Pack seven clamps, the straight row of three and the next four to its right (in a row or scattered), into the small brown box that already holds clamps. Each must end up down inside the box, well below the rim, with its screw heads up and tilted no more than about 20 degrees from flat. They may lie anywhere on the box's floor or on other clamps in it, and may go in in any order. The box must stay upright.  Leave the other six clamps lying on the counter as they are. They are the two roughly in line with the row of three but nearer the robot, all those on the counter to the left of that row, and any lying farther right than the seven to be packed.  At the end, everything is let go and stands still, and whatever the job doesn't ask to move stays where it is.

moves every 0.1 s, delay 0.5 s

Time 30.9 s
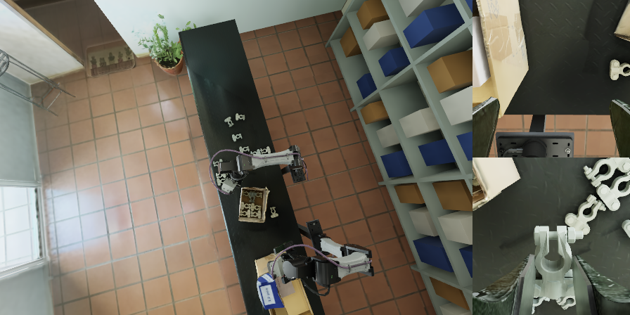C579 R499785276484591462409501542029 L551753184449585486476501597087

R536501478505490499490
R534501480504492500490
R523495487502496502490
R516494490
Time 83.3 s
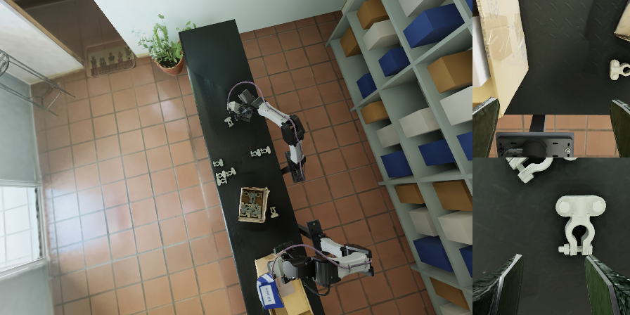C579 R507817378448586502505501600048 L551753184449585486476501597087

R493503511500497505500
R493502508500497505500
R493501507499498505500
R494502506499498505500
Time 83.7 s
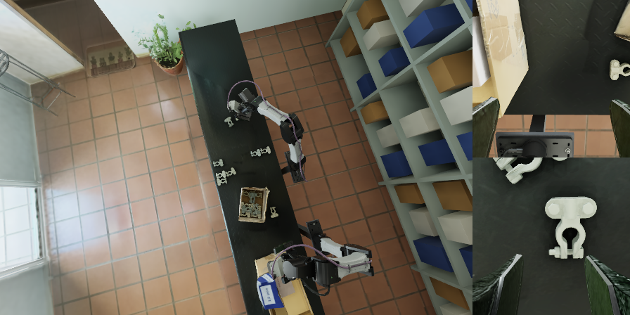C579 R506818380448585502504500600048 L551753184449585486476501597087

R494502505499498505500
R495503505499498505500
R495502505499498504500
R495500505500499503500
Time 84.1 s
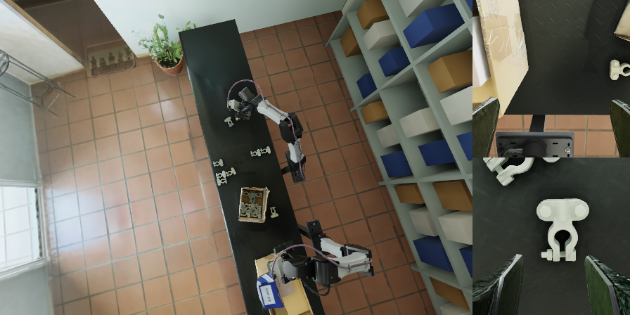C579 R506819382448585502504500600048 L551753184449585486476501597087

R495498503
R497498501
R498498501
hold
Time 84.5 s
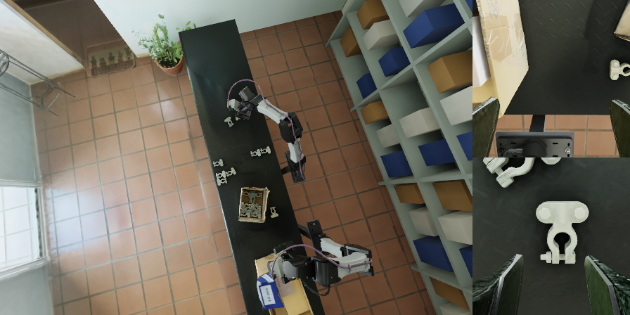C579 R506819382446584500503502600048 L551753184449585486476501597087

hold
hold
hold
hold
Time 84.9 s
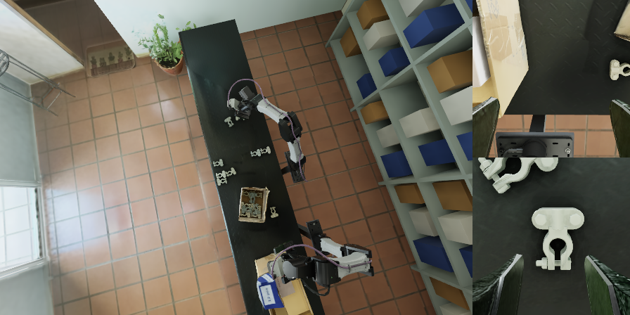C579 R505820383444583500502502600048 L551753184449585486476501597087

R501511501
R501522502
R501530502500499500500
R503536499
R506533496
R506526496
R505517497
R505513497
R506513495
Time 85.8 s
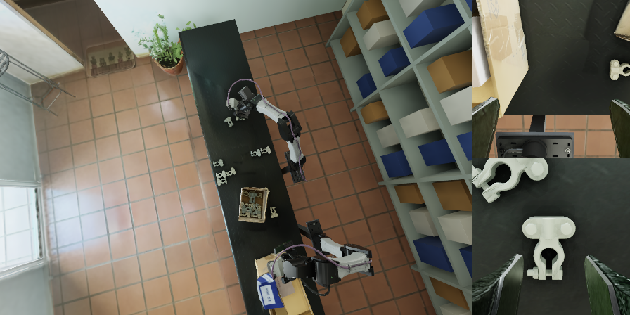C579 R503822385443582502502499600048 L551753184449585486476501597087

R507513494497500498500
R508514494497501498500
R508514493497501497500
R507512494497501498460
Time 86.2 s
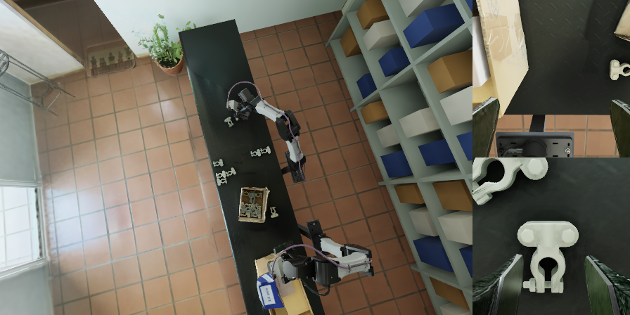C579 R503827386443582502501499600048 L551753184449585486476501597087

R504507497498500499460
R502502499500500499468
R502502499500500499473
R502502499500500499472
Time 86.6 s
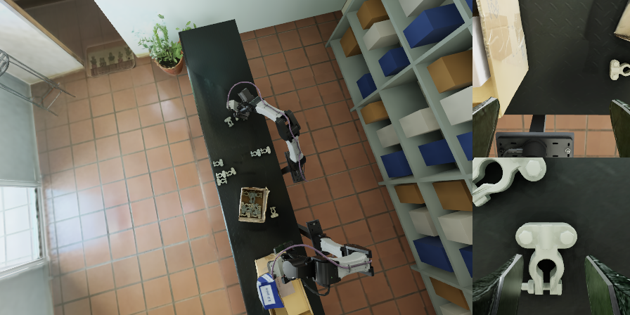C579 R504828385443582501501499600048 L551753184449585486476501597087

R502501499500500499472
R502489499
R502477499
R503461492
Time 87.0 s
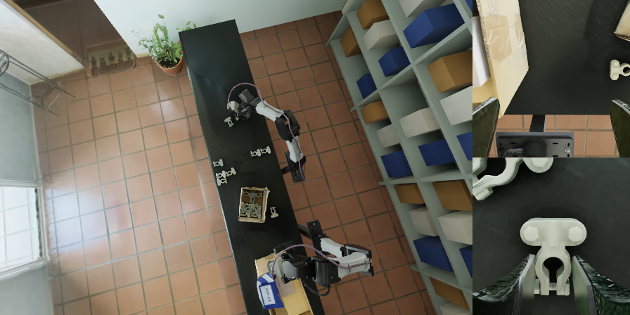C579 R504829384444583500501500600028 L551753184449585486476501597087

R503444486
R504434469501498500490
R504425457503496502490
R501437464504496503490
R503451461502494501490
R507466461499494499490
R510469455498492499490
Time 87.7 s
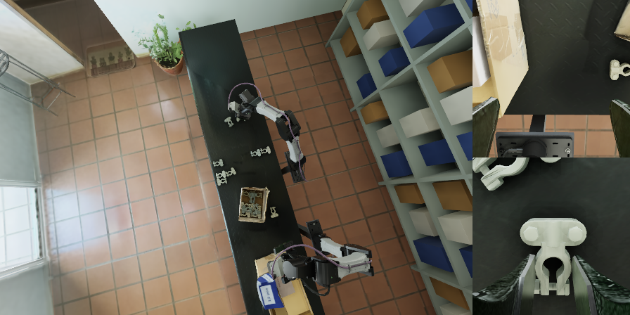C579 R507826381446584497501505600028 L551753184449585486476501597087

R510464452499488500490
R507458450501484502490
R506457450501483503490
R508462448499481502490
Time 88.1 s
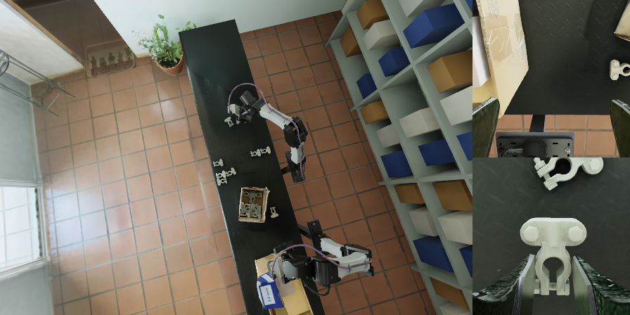C579 R506813371444583496495501600028 L551753184449585486476501597087

R510465446498479502490
R510469450498480501490
R511470448498479501490
R512470446498478501490
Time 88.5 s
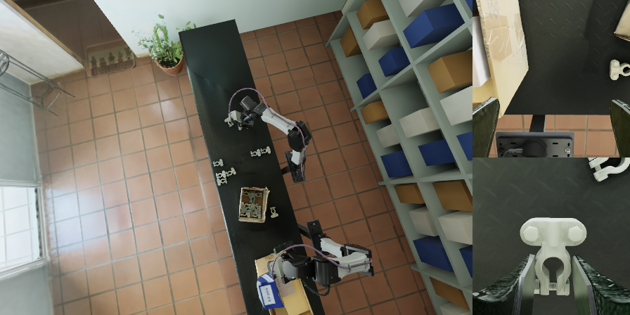C579 R508808360447584490485503599028 L551753184449585486476501597087

R512471449498480502490
R513471448497479501490
R515472447497479501490
R514473450497480501490
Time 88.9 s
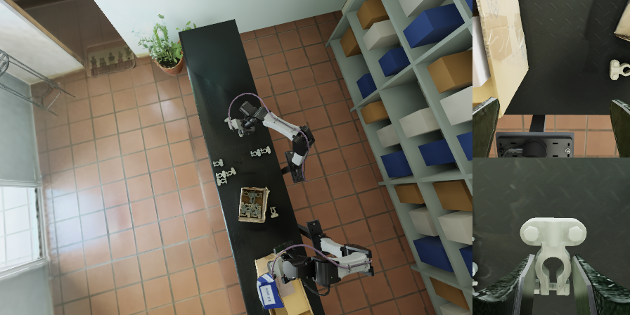C579 R509803348449584480468503595028 L551753184449585486476501597087

R514472448497480501490
R516472447497479501490
R516473450497481501490
R516473449497480501490
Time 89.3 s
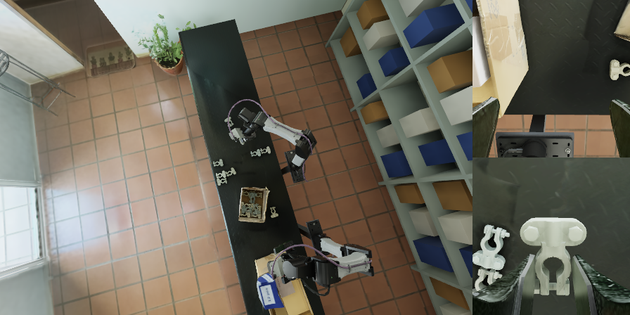C579 R510799333456584468448505585028 L551753184449585486476501597087

R517474449497480501490
R517474452497481501490
R517474451497481501490
R518474450497481501490
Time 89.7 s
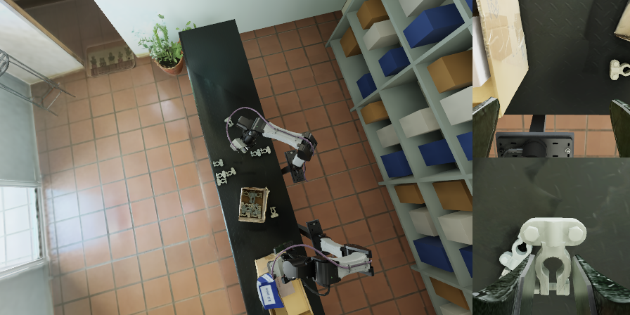C579 R512797320465584459432507573028 L551753184449585486476501597087

R517474453497482501490
R517473452497481501490
R517473453497481501490
R515472456497482502490
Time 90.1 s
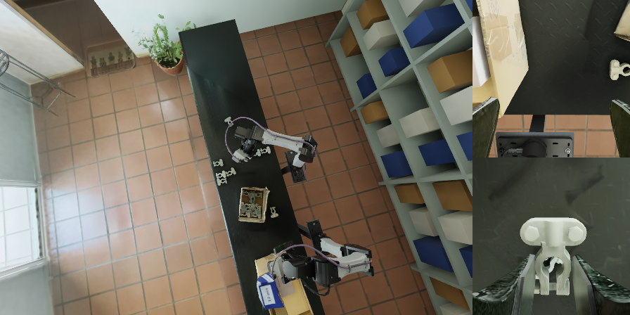C579 R513795308474584452420509560028 L551753184449585486476501597087

R516474455497482501490
R516476454497481500490
R516478457497482500490
R516481456497482498490
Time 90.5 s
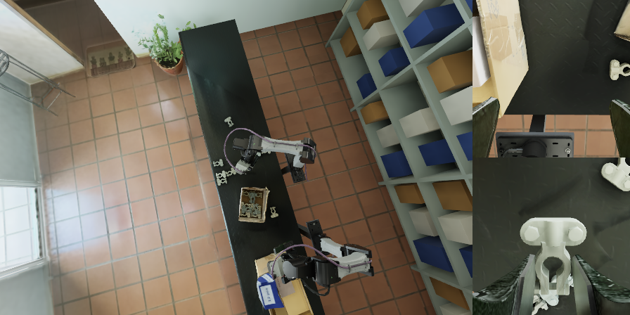C579 R516795295485584447411511543028 L551753184449585486476501597087

R517485456497483497490
R516486457498483496490
R517486455498484497490
R516485455498485497490
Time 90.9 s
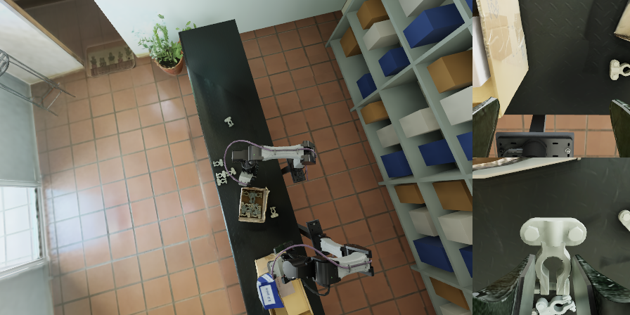C579 R518792281495583445404510524028 L551753184449585486476501597087

R517486454498486497490
R517486454498489497490
R517488454498492496490
R516487457498494496490
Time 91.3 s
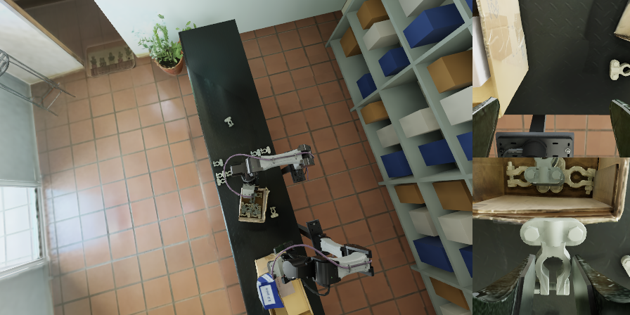C579 R520792268506583445401511506028 L551753184449585486476501597087

R510486468498497498490
R508486472497499499490
R506486474497500500490
R504486474497501500490
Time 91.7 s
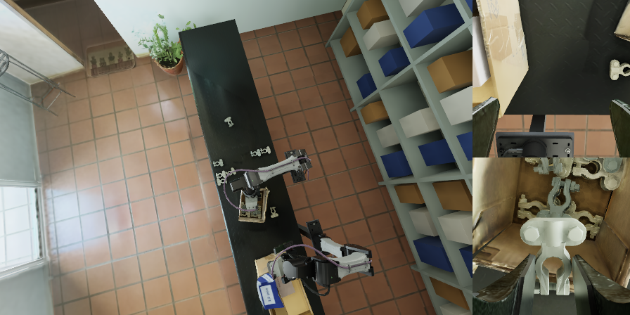C579 R523792253516583447401512490028 L551753184449585486476501597087

R503486474497501500490
R503486478497501501490
R502485481497501501490
R502485483497501501490
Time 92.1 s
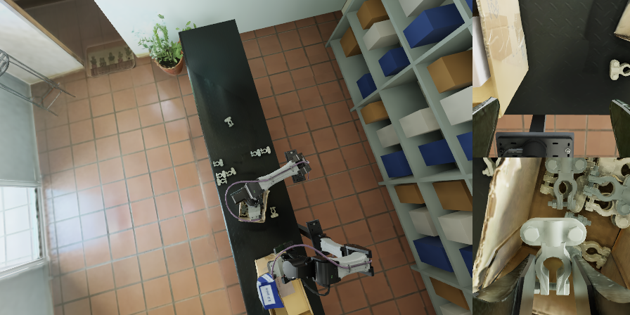C579 R526793244522583449402515484028 L551753184449585486476501597087

R501485483497500501490
R502486483497500501490
R502486484497500501490
R502485487497500501490
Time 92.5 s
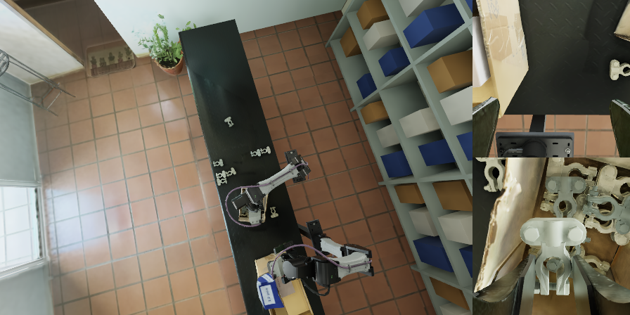C579 R527794239522583449403516484028 L551753184449585486476501597087

R501485490497501502490
R500484491497501502490
R501485492497501502490
R502485493497500501490
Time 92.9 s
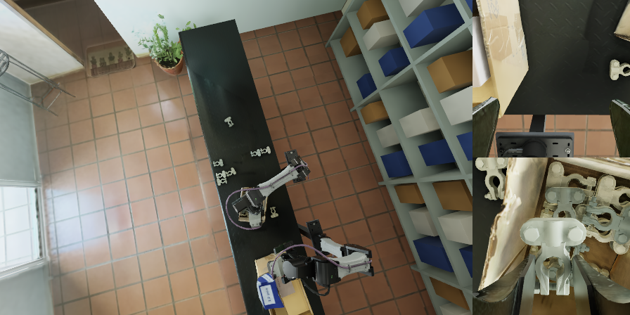C579 R527794236523583449403517483028 L551753184449585486476501597087

R502485493497500501490
R502486494497500501490
R502489496
R503493498
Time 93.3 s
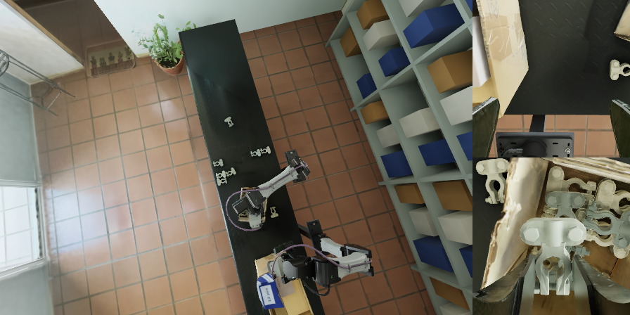C579 R527794235523583449403517484028 L551753184449585486476501597087

R503495500
R503496501
R503496501
R503497501
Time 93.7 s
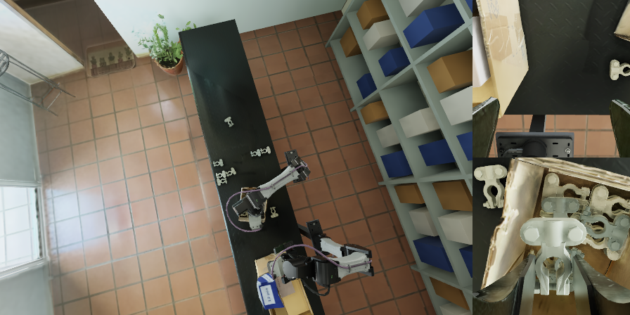C579 R527792233521582447402515484028 L551753184449585486476501597087

R502497502
R502497502
R502497502
R502497502
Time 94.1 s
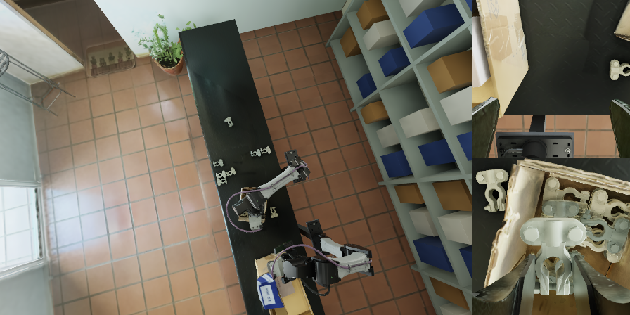C579 R527791232521582447402515484028 L551753184449585486476501597087

R502497501
R501498501
hold
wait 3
R500516501
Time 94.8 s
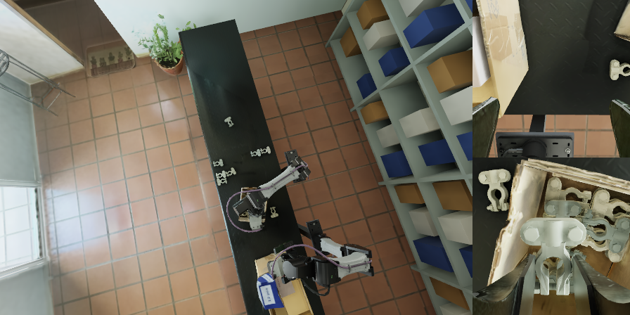C579 R527791233522582446402515484028 L551753184449585486476501597087

R500531502500499501490
R500532502
R496539499
R491542496498499504490
R492540496498499504490
R491539496498499504490
R490538495498499504490
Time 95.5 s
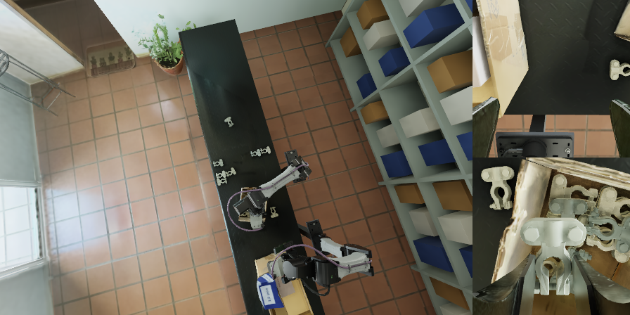C579 R529794234524582448403518484028 L551753184449585486476501597087

R491536496498499504490
R492533497499499503490
R493527497
R494522498
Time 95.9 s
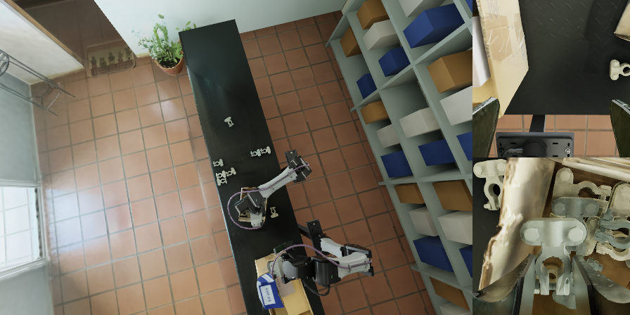C579 R530804235524582448403519484028 L551753184449585486476501597087

R496521499
R497521500
R498520501
R498520501
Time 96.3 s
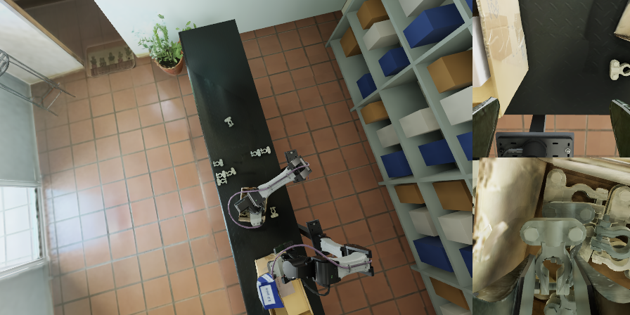C579 R529809234522582447403516484028 L551753184449585486476501597087

R499518501
R498514501
R498507501501500500514
R498501500500500500512
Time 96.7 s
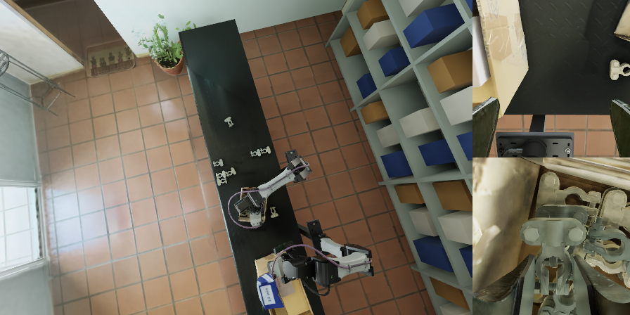C579 R528810233521581446402514484028 L551753184449585486476501597087

R500500501500500500511
hold
hold
hold
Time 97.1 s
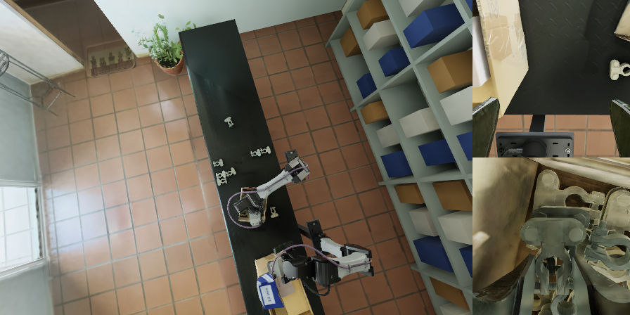C579 R528814233522582447403515483029 L551753184449585486476501597087

R501485501
R501470501
R500450500
R500434500
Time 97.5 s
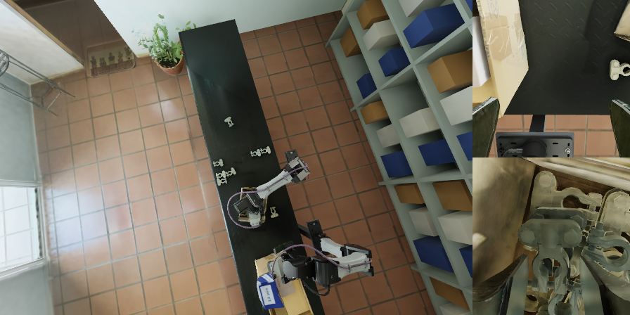C579 R528815233522582447403515482039 L551753184449585486476501597087

R505431503
R510433506502500498500
R515455510503500496500
R515473511503500495500
R515488511504500495500
R511490508503500497500
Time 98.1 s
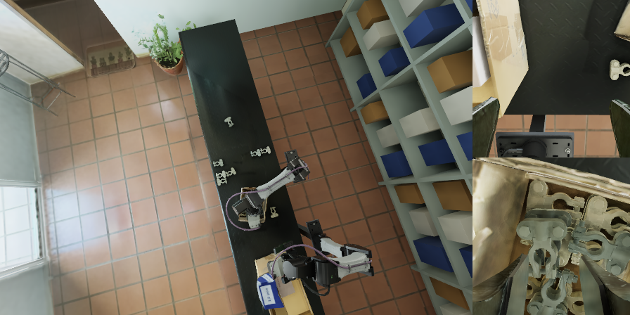C579 R524800231519581445402511482039 L551753184449585486476501597087

R508489505
R505489505
R504490504
R502492503
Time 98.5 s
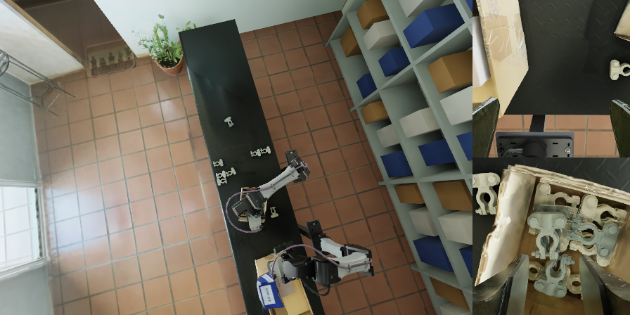C579 R525791231520581445402512482039 L551753184449585486476501597087

R502494502
R500495501
R500495500
R499496500
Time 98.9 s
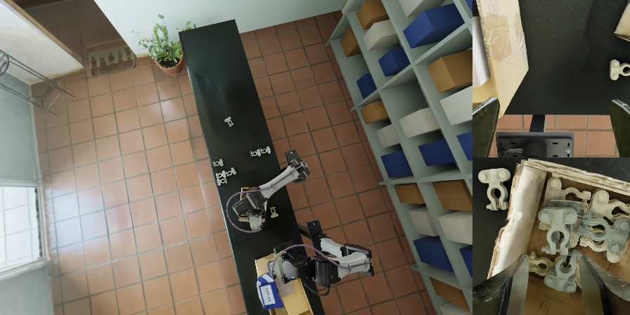C579 R527790233522582447403515482039 L551753184449585486476501597087

R499498500
hold
hold
hold
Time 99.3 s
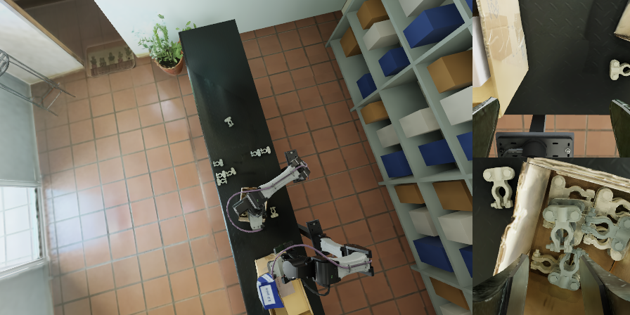C579 R528789233523582447403516482039 L551753184449585486476501597087

hold
R495501514500502500500
R491501529
R492502531500502500500
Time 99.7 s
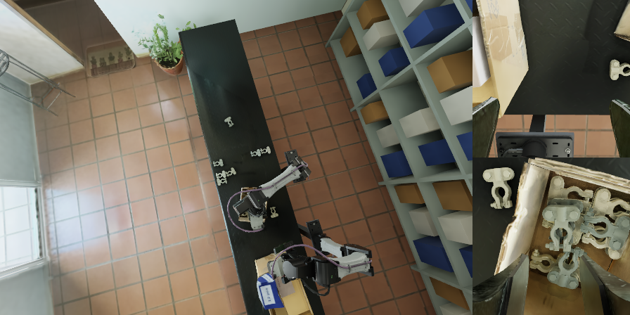C579 R528788233522582447403515482039 L551753184449585486476501597087

R492505539500506498500
R496508540501507497500
R495509543501509497500
R493508545500513497500
R493508545500516498500
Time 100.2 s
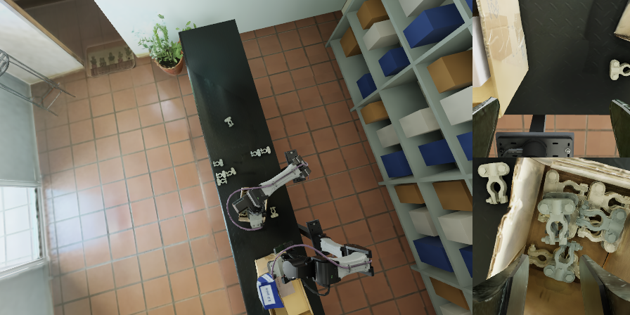C579 R525787237519582446402512484039 L551753184449585486476501597087

R494508536500515498500
R491508533499517500500
R487509533499521501500
R485511536499525501500
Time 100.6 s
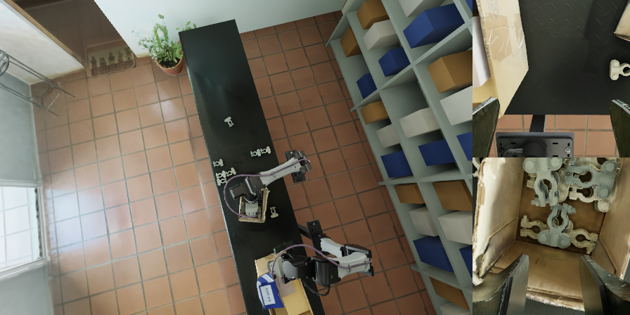C579 R521787250513582445401512494039 L551753184449585486476501597087

R482510536500528501500
R481510534500528502500
R481510534500528502500
R480511535500529502500
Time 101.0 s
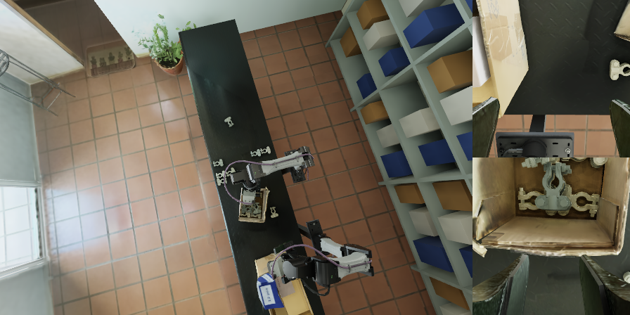C579 R520788263505582443402513511039 L551753184449585486476501597087

R479510536500529502500
R479511536501529502500
R479511537501530502500
R480511537501530503500
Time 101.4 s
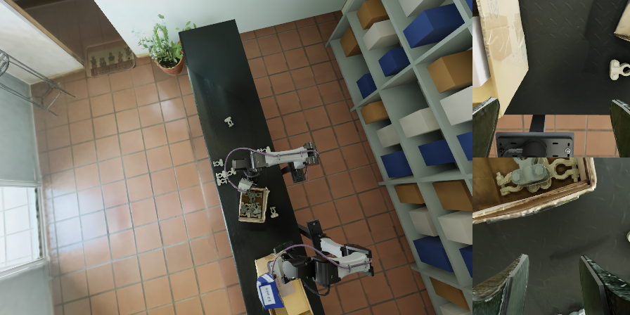C579 R518789274489582445408513537039 L551753184449585486476501597087

R480511538501530503500
R479511539501530503500
R478511540501530503500
R479511540502530503500
